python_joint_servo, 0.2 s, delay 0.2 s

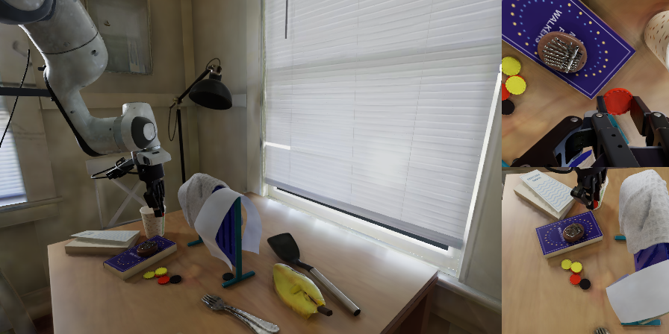R joints 11 29 17 -115 -24 143 88, 553 277 135, 9 -4 -99, 67 74 3, 30. Camera 192 -506 481, 69 69 -24, 71 -71 -1
arm.servo_j([0.186, 0.501, 0.300, -2.005, -0.420, 2.503, 1.527])
arm.gripper.move(0.030)

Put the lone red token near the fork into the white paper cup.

arm.servo_j([0.241, 0.622, 0.348, -1.760, -0.335, 2.328, 1.502])
arm.gripper.move(0.000)
